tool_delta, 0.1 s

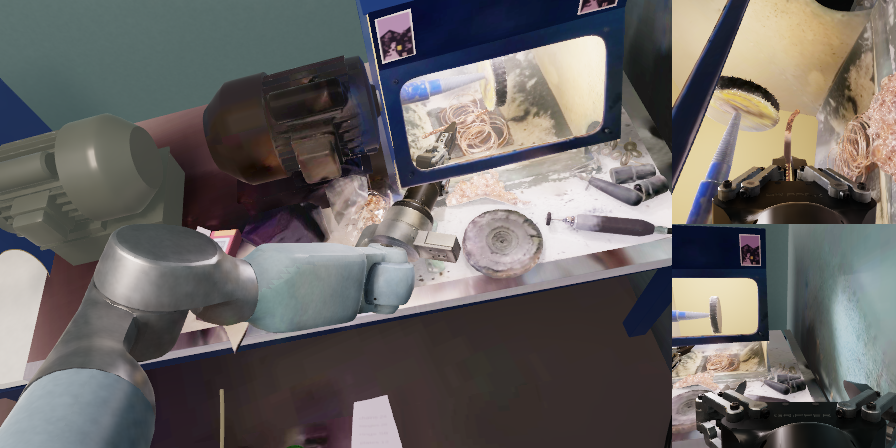R 302 558 238, 6 27 96, 100 -2 -6, 104. L 55 660 596, 45 -3 89, 16 99 -5, 8. Camera 740, -18 82 54, 98 22 0

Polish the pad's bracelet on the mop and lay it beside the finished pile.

L515506477498496503492
